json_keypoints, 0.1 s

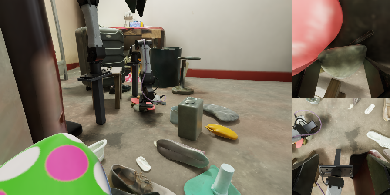R 270 -317 609, 47 1 -88, 1 -100 -1, 87. L 172 -12 27, -10 31 -95, 26 -91 -33, 75. Camera 545 -1024 490, -30 89 -34, 95 32 0
{"right": {"points": [213.7, -318.6, 714.9, 269.2, -263.8, 609.3, 270.5, -370.8, 608.5]}, "left": {"points": [183.3, -49.2, 140.1, 184.3, -55.1, 11.1, 159.3, 31.4, 42.1]}}

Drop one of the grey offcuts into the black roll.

{"right": {"points": [213.5, -318.6, 715.0, 269.1, -263.7, 609.3, 270.3, -370.7, 608.6]}, "left": {"points": [182.9, -49.3, 152.8, 179.6, -36.5, 30.5, 165.2, 13.1, 48.3]}}
